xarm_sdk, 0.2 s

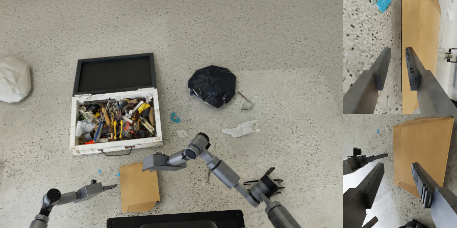R 372 106 222, 6 58 -81, 7 -81 -58, 33. L 348 290 53, 31 -74 -59, 5 -61 79, 18. Camera 15 8 1428, 46 -1 -89, -5 -100 -1
right.set_servo_cartesian([371.7, 106.5, 221.6, -144.7, -5.3, 1.3])
right.set_gripper_position(301)
left.set_servo_cartesian([348.2, 290.3, 53.2, 126.8, -9.0, 16.1])
left.set_gripper_position(168)

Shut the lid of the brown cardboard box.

right.set_servo_cartesian([371.6, 106.6, 221.8, -144.6, -5.3, 1.3])
right.set_gripper_position(295)
left.set_servo_cartesian([347.2, 295.7, 58.6, 126.9, -8.7, 16.0])
left.set_gripper_position(166)
